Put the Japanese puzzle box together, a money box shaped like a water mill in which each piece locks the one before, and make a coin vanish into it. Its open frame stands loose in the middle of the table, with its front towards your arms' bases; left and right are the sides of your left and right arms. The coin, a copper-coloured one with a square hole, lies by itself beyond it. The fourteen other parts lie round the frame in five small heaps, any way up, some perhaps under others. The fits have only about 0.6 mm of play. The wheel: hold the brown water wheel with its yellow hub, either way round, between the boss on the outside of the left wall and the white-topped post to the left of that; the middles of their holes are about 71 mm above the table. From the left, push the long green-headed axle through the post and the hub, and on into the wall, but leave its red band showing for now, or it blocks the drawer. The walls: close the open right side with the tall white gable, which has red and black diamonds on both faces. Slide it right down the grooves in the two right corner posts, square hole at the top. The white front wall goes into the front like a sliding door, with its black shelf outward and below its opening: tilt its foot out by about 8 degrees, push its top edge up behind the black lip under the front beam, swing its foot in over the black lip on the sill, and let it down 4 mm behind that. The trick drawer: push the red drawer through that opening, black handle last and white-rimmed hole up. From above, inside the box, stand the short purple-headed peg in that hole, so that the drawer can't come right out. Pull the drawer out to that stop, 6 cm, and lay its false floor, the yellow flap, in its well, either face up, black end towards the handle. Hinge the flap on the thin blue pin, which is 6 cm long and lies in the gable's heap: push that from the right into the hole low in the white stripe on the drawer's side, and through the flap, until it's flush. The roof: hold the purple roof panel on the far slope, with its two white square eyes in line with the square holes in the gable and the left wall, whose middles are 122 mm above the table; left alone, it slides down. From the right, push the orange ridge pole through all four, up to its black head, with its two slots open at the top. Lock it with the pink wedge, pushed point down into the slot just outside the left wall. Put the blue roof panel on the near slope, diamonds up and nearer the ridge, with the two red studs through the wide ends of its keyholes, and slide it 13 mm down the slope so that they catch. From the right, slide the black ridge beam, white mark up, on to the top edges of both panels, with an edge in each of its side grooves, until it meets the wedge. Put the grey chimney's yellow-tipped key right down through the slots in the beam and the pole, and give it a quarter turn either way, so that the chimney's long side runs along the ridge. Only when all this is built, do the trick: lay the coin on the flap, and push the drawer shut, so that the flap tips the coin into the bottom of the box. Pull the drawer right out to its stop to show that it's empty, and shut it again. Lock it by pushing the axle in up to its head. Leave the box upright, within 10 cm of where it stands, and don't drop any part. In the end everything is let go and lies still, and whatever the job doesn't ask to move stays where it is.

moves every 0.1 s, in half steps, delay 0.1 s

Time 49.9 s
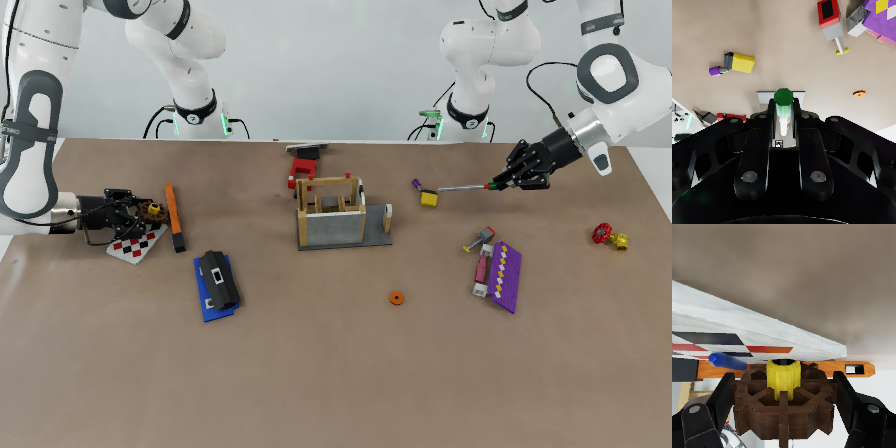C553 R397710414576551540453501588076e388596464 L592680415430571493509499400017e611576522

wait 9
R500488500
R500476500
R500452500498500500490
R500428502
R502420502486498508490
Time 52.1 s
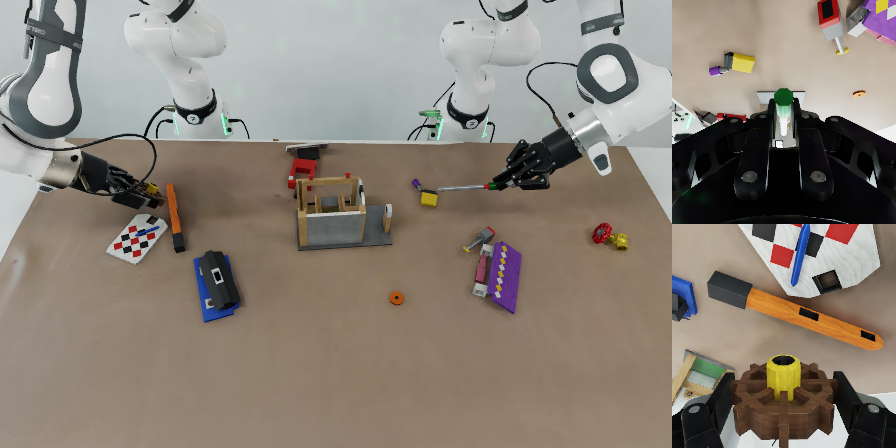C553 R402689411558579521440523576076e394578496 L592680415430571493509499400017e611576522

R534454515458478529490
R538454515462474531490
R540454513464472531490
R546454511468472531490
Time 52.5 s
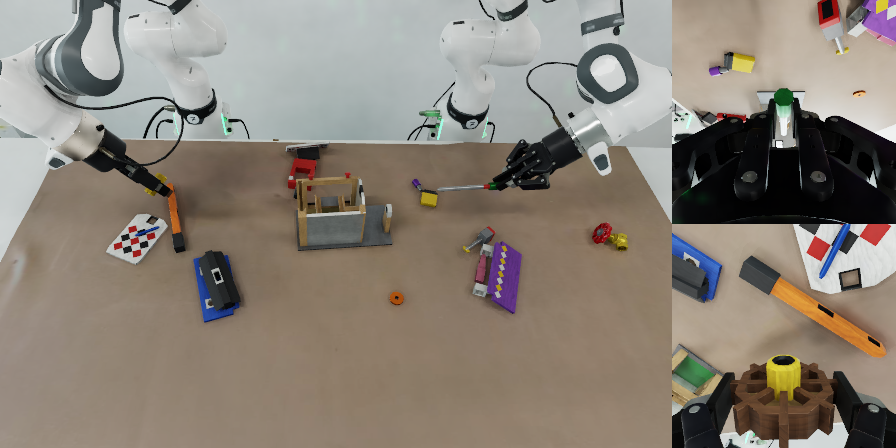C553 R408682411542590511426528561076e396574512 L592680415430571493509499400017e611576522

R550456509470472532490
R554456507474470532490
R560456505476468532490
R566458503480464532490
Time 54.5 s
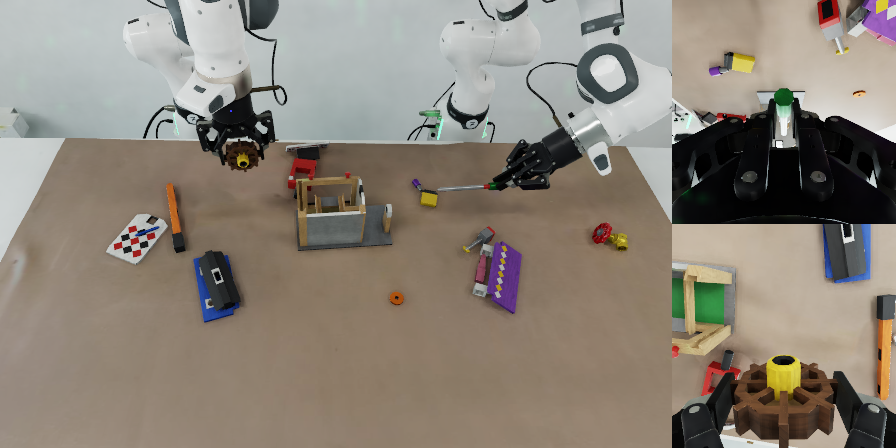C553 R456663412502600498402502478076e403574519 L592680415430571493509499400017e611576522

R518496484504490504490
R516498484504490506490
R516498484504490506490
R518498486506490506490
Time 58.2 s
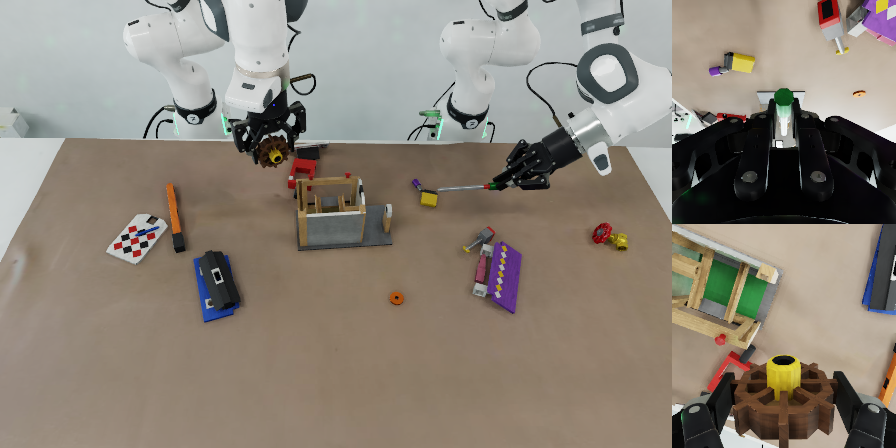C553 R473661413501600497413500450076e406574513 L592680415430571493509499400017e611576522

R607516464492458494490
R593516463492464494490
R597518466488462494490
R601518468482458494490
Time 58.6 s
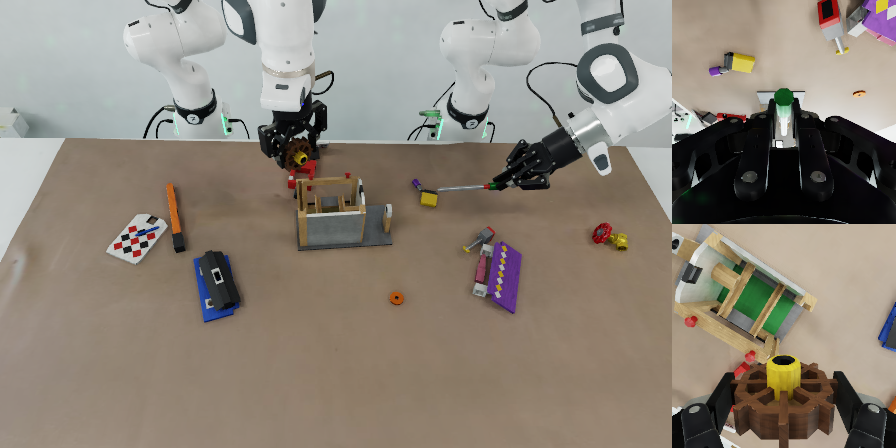C553 R484662412504600493424499435076e409575510 L592680415430571493509499400017e611576522

R582514469486466494490
R586518473482464496490
R588520473478462496490
R594526473472458498490
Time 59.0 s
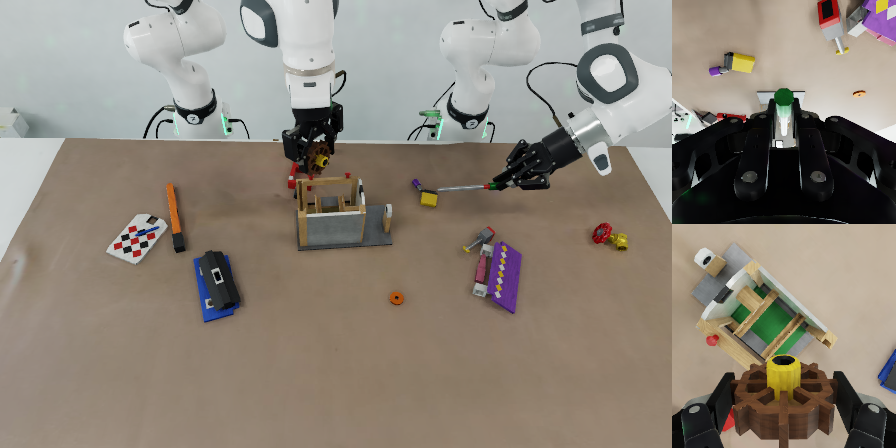C553 R495663410508598484436492423076e411575508 L592680415430571493509499400017e611576522

R596534478468456497490
R588538481464458499490
R582540483462460501490
R574540485460464505490
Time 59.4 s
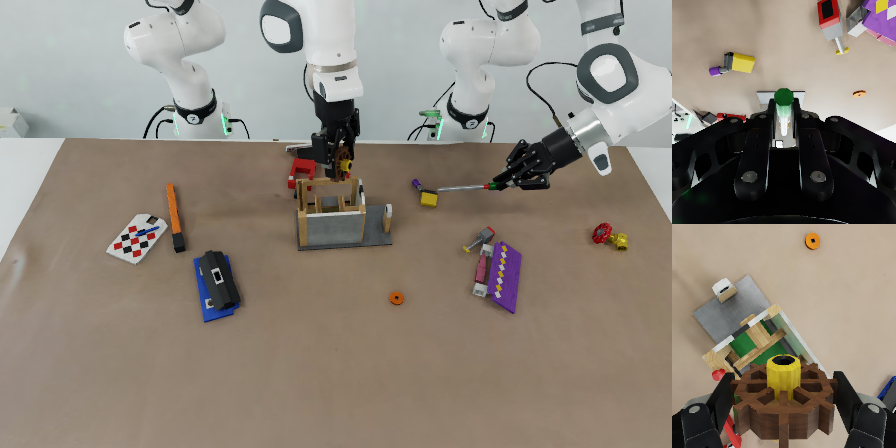C553 R507666408512594467454476414076e413576506 L592680415430571493509499400017e611576522

R570538489460468505490
R566538491460472505490
R564538491460474507490
R558540491460478509490
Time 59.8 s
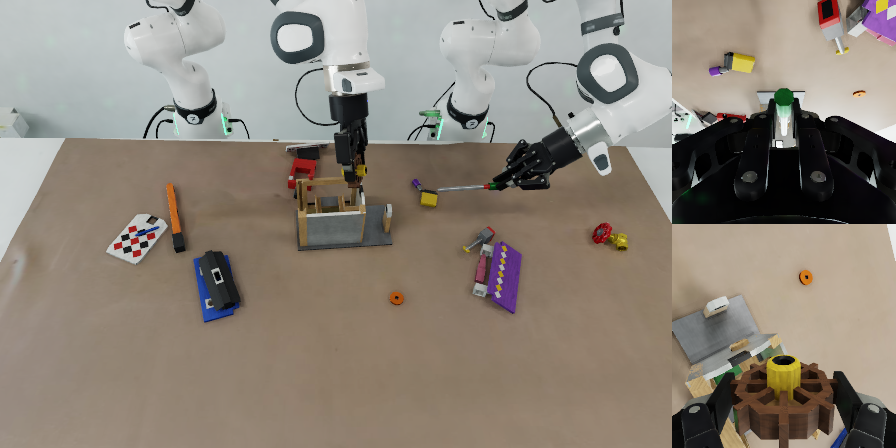C553 R514669406513584447471452417076e415577505 L592680415430571493509499400017e611576522

R556540493460480509490
R554540493460482511490
R552540495462484511490
R544538493460488515490
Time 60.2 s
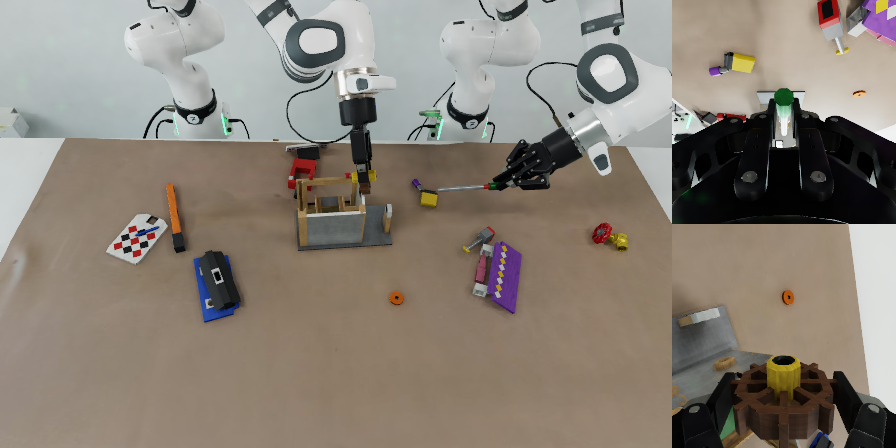C553 R519673406514569429484431429076e419578502 L592680415430571493509499400017e611576522

R540536493458490517490
R538534491458494519490
R538536493458496519490
R536544493462498517490
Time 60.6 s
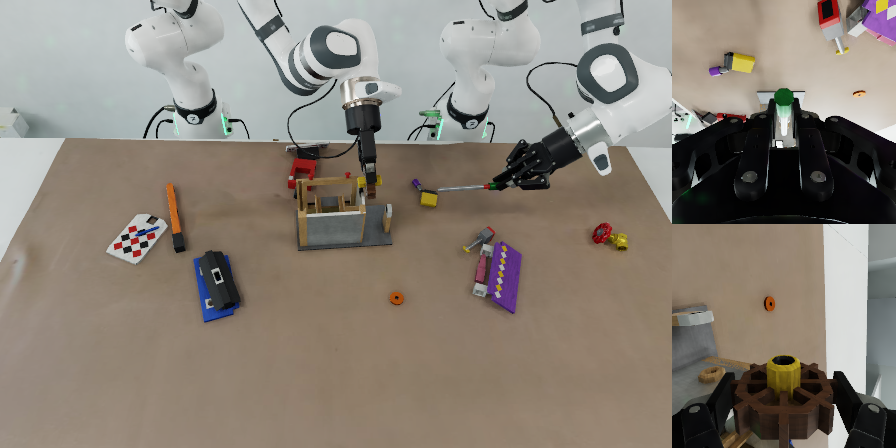C553 R521676405511551415497415448076e424580499 L592680415430571493509499400017e611576522

R534550493468498513490
R530550490478498510490
R524548490488500504490
R520540488
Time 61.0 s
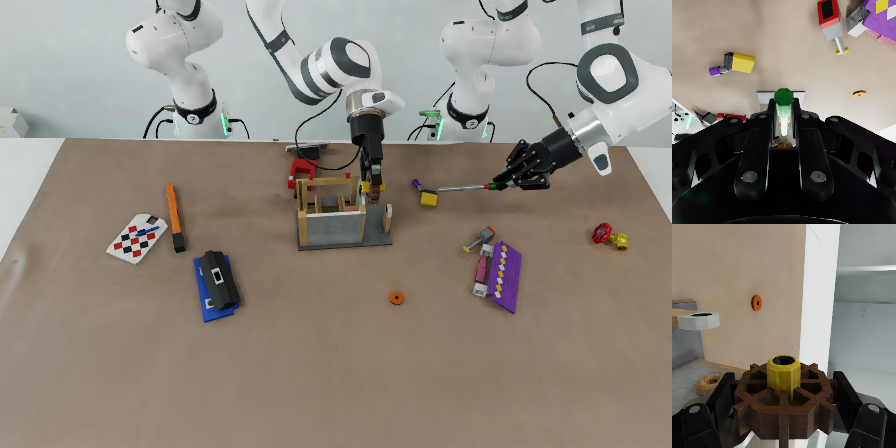C553 R523680406509538408505407463076e429582497 L592680415430571493509499400017e611576522

R520544490
R518550490
R518556492
R518562492506502498490
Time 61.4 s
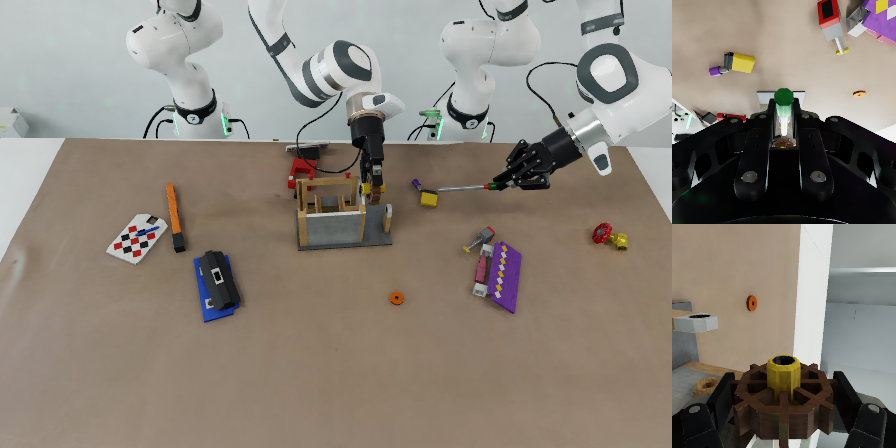C553 R523680405510535407505407465076e430583496 L592680415430571493509499400017e611576522

R518562494506502498490
R518562494508502498490
R518562494508502498490
R518562494508502496490
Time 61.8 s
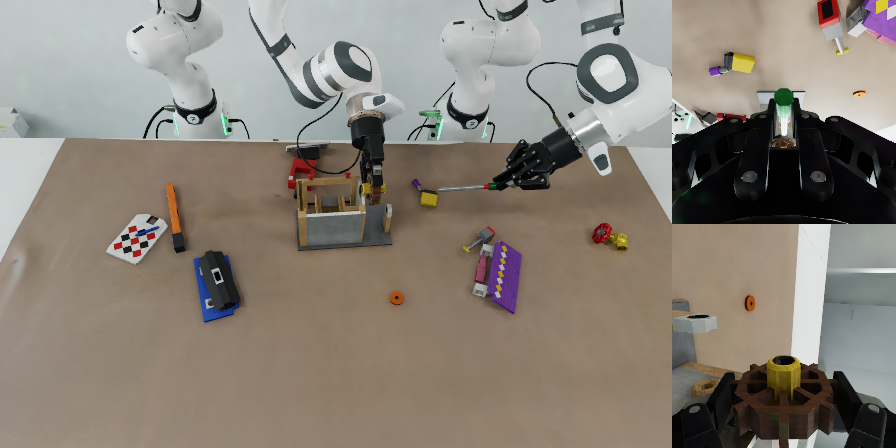C553 R524680405510534407505406466076e430583496 L592680415430571493509499400017e611576522

R518562494510502496490
R516562494510504496490
R516562494510504498490
R516562494510502498490
R516562494510502498490
R514548496508502498490
R514534496508502498490
R512520496506502498490
R510506496506502498490
R508492498
R506478498504502498490
R504464498
R502458500504500500490
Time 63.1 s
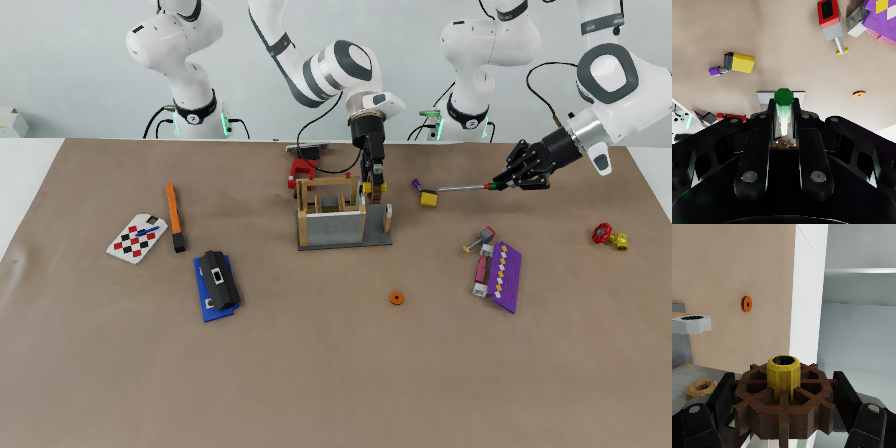C553 R524678405510534406504406467076e429583496 L592680415430571493509499400017e611576522

R498456502504500502490
R496458502
R494476502
R494492502506502502490
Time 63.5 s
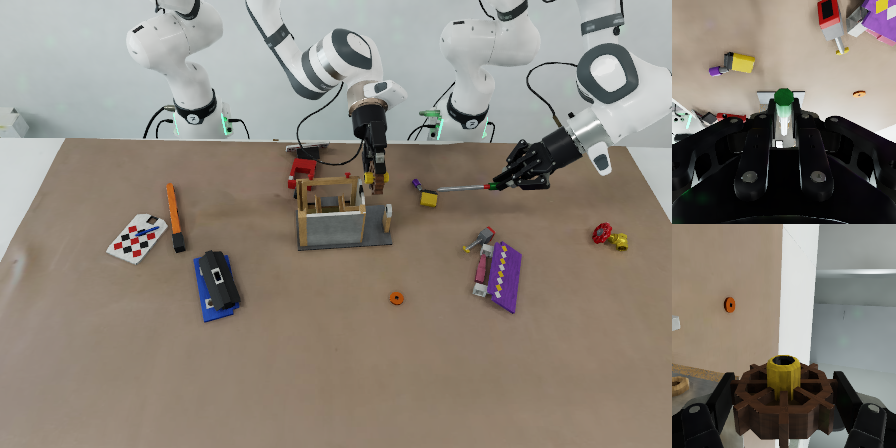C553 R524669405510531406504405469076e427581499 L592680415430571493509499400017e611576522

R494506502506502502490
R494514502508502502490
R494514500508502502490
R496514500508502502490
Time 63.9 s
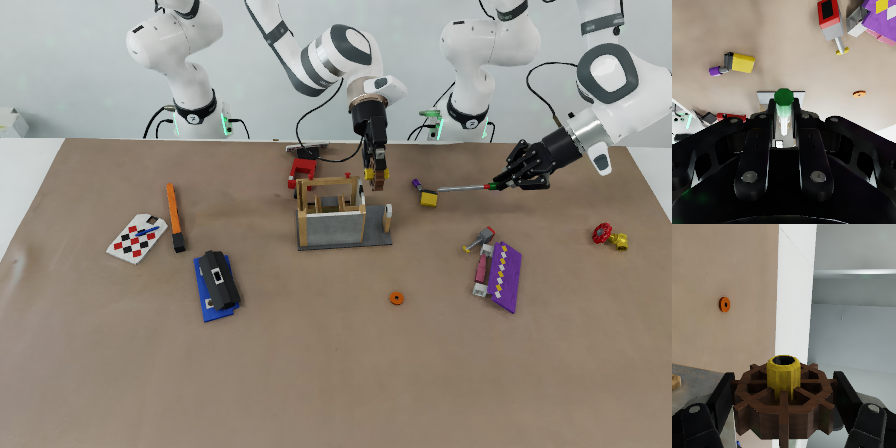C553 R524668405510532406504405469076e426581500 L592680415430571493509499400017e611576522

R496510500506500502490
R500506500
hold
hold
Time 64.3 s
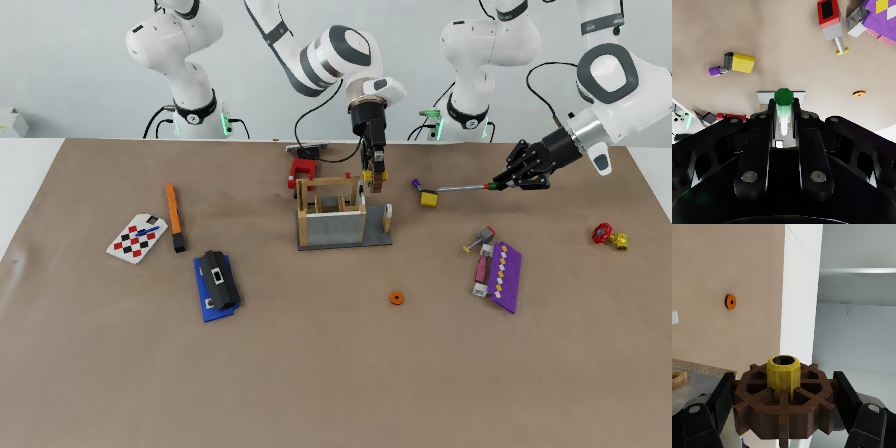C553 R523670405510534406505406466076e426581500 L592680415430571493509499400017e611576522

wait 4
R502506498
R504514498502502500490
R506520498
R508528496
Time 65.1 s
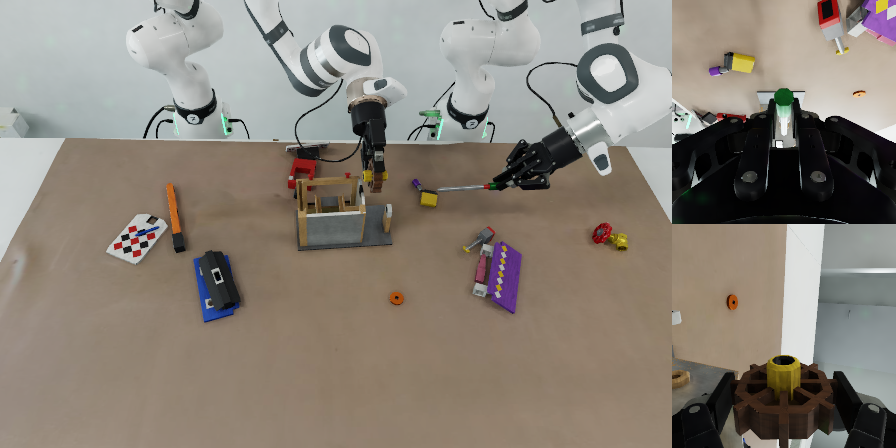C553 R523670405510535407505406466076e426581500 L592680415430571493509499400017e611576522

R512534496504502500490
R514540496
R516542496504502498490
R518540494
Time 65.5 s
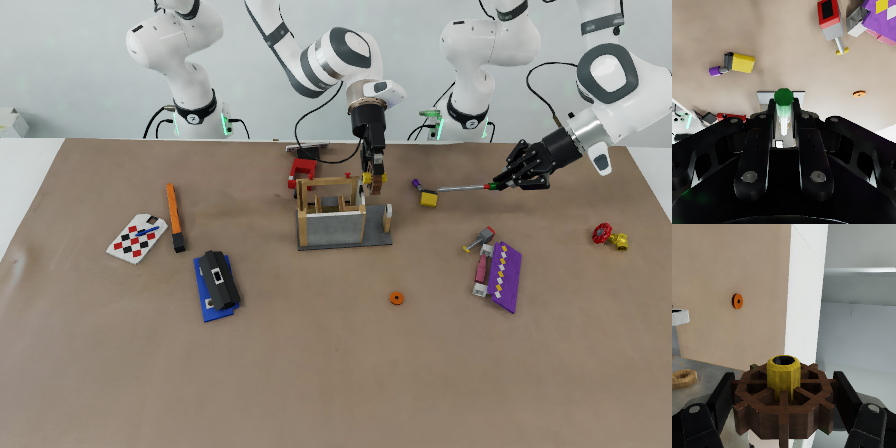C553 R523673406509536407506407464076e427581499 L592680415430571493509499400017e611576522

R520540492504504496490
R522538492504504494490
R524538490502504494490
R524538490502504494490
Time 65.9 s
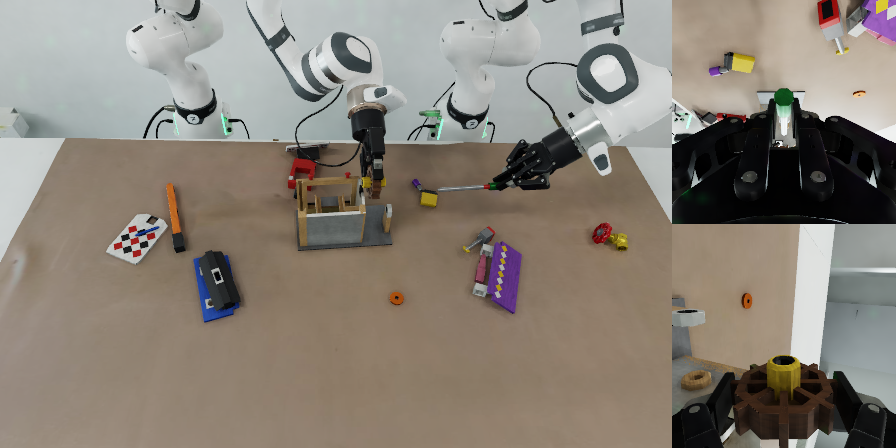C553 R523676406509538408506407463076e428582497 L592680415430571493509499400017e611576522

R524540490502504494490
R522538490500504494490
R520538492500504494490
R520538492498504494490
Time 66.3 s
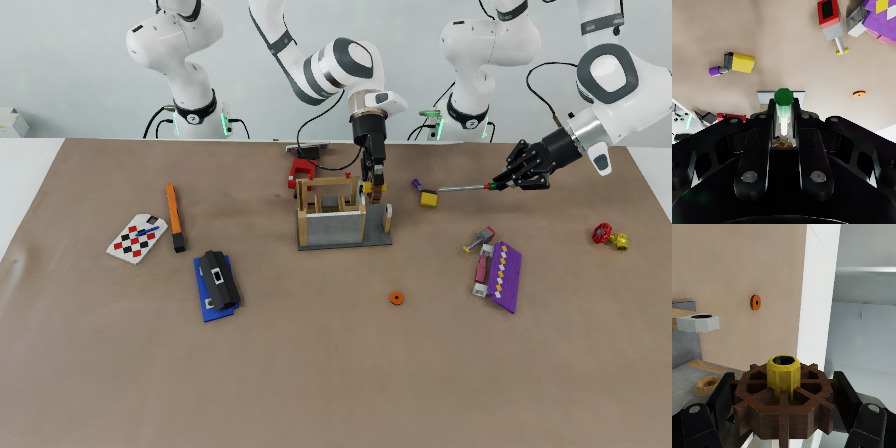C553 R524680406508539408506408461076e429583496 L592680415430571493509499400017e611576522

R520538492498504494490
R518544492498502494490
R518546492
R518552492
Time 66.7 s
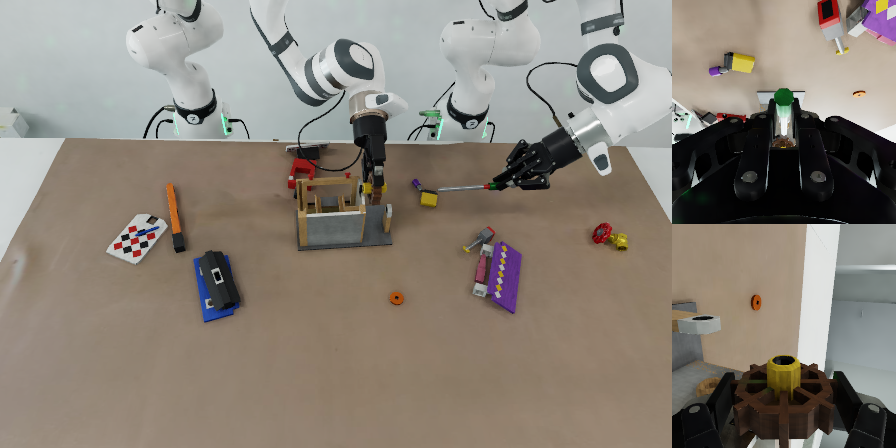C553 R524680405508539408505408461076e430583495 L592680415430571493509499400016e611576522

R518558492
R518560492
R514556492
R514540490
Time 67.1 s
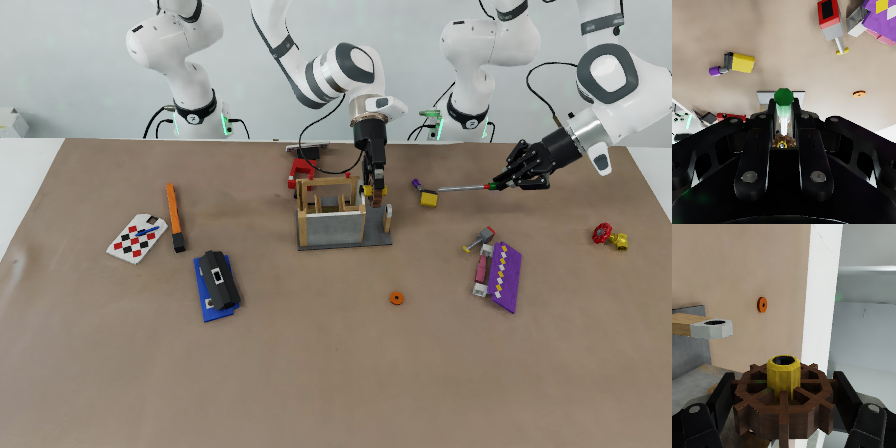C553 R525685406508540409505409460076e431584494 L592680415430571493509499400016e611576522

R514524488494502496490
R514512486494502496490
R514510488494502496490
R514506492
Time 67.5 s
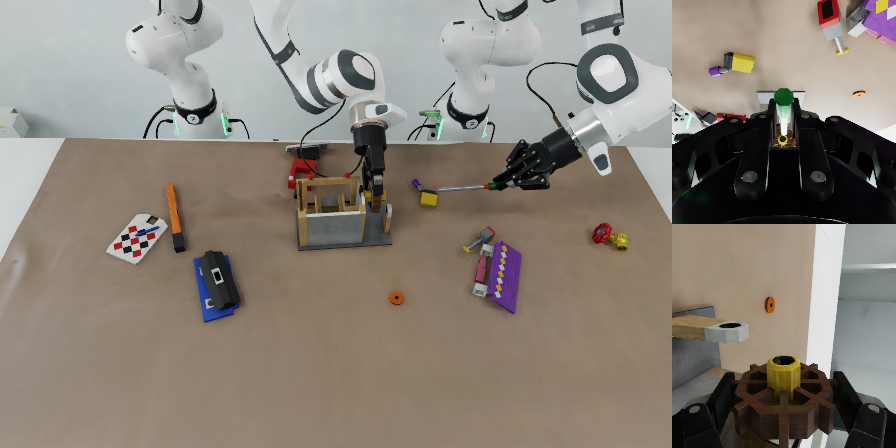C553 R525687405508539408504408461076e433586492 L592680415430571493509499400016e611576522

R512502496
R508498500
R502496502
R498496502
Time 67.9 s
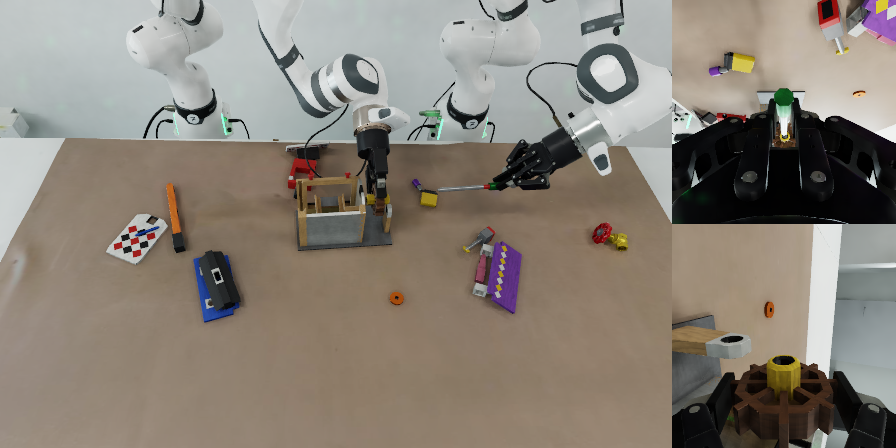C553 R527688404508538408503408462076e435587491 L592680415430571493509499400016e611576522

R496496502
R494496500
R496496502
R496496502
R496496502
R496496502
R496496502
R496496502
R496496502
R496496502
R496498502
R496498502
R496500502
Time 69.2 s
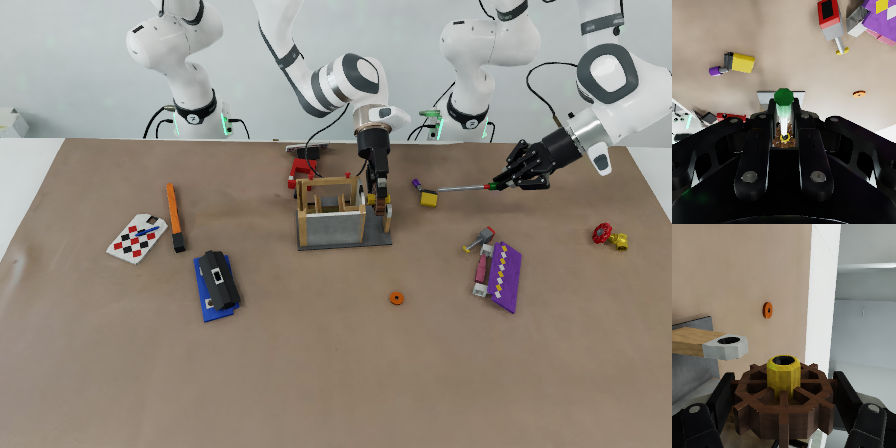C553 R527688404508538408503407462076e435587491 L592680415430571493509499400016e611576522

R496500504
R496502504
R496502502
hold
hold
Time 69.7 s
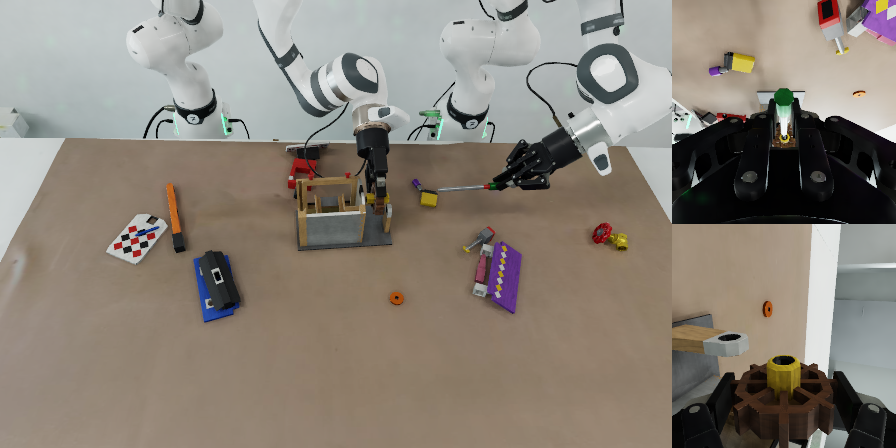C553 R526688405508538408503407462076e434587491 L592680415430571493509499400016e611576522

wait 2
R500506500
R500510500
R500510500
R502508500
R502506498
R504506498
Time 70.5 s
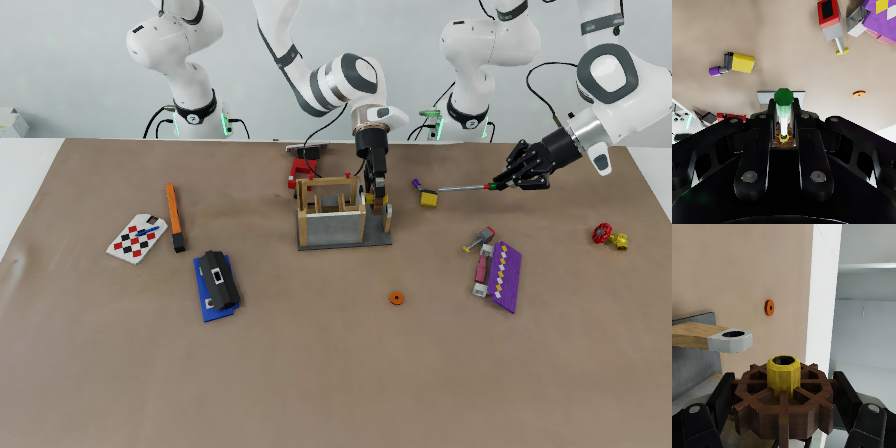C553 R526688405508538408503408462076e434587491 L592680415430571493509499400016e611576522

R504506498
R502506498
R502506498
R502506498
R502506498
R502506498
R502506498
R502506498
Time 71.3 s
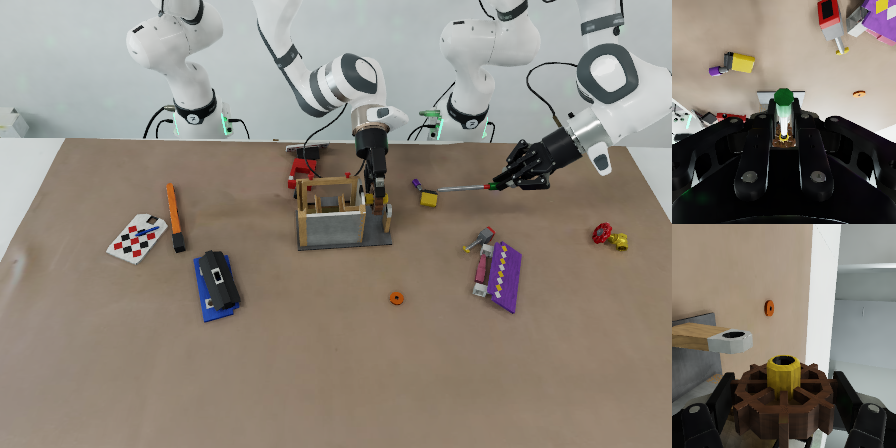C553 R526689405508538408503407462076e435587491 L592680415430571493509499400016e611576522

R502504498
R504500498
R504498498
R504498498
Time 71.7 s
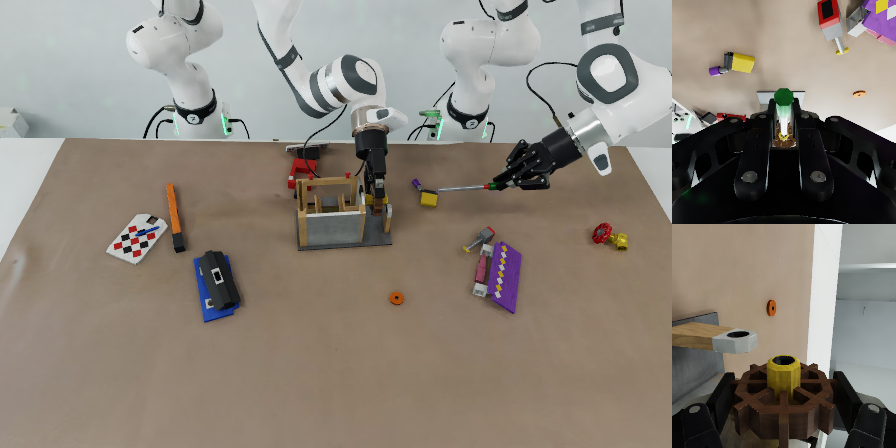C553 R526689405508538408503408462076e435587491 L592680415430571493509499400016e611576522

R504498498
R504498498
R504498498
R504498498
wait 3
R500508500
R500512500
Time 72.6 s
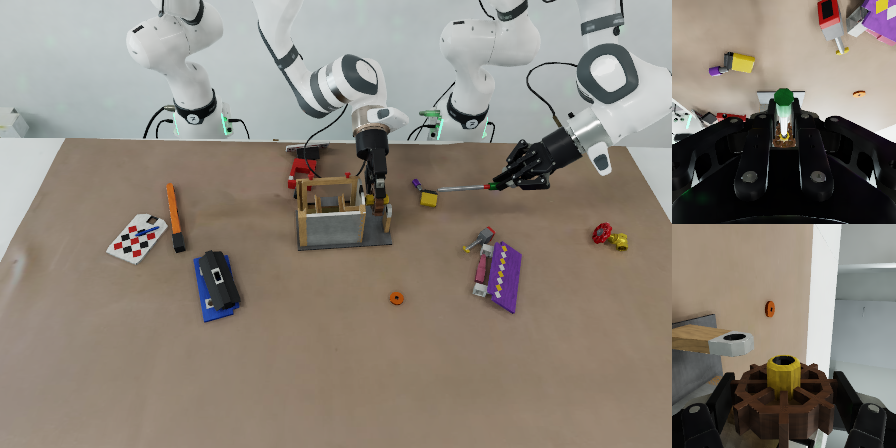C553 R526689405508538408503408462076e435587491 L592680415430571493509499400016e611576522

R500510500
R500506500
hold
hold
